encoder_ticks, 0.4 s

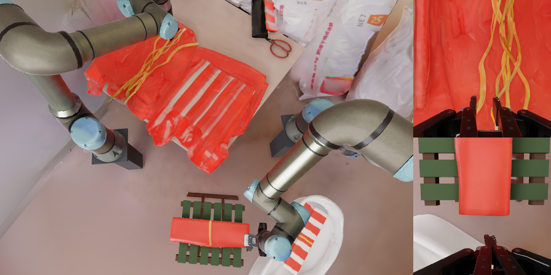R joints 225 -66 119 -145 -90 235, -455 -190 392, 0 0 -100, 99 -16 0, 1. L joints 42 -78 103 -115 -91 -7, 458 130 576, 0 -1 -100, 66 75 0, 25. Camera -316 18 1514, 28 -2 -96, -9 -100 -1
4610,1303,3406,403,1024,4723,1,2521,1157,3218,737,1017,1970,25

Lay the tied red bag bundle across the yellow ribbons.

4610,1303,3406,403,1024,4723,2,2388,965,3386,759,1019,1641,20
